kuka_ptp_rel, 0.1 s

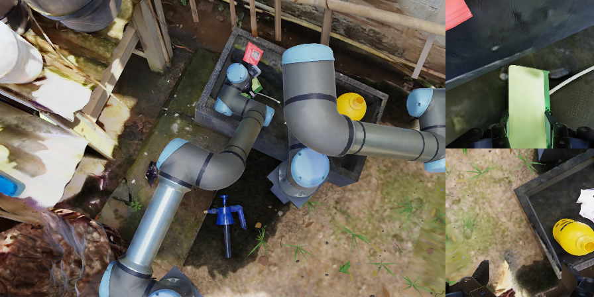R joints -44 -101 123 -114 -90 -38, -170 -673 469, 0 0 -100, 100 -9 0, 88. L joints 22 -7 42 -140 -96 -156, 430 -490 52, -2 -26 -97, -100 5 0, 43. Camera 23 51 1727, 17 -16 -97, -69 -72 0

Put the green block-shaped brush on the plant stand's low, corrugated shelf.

L: PTP_REL {A1 0.07, A2 0.10, A3 -0.08, A4 -0.04, A5 -0.01, A6 -0.01}
L: GRIP(2.9)
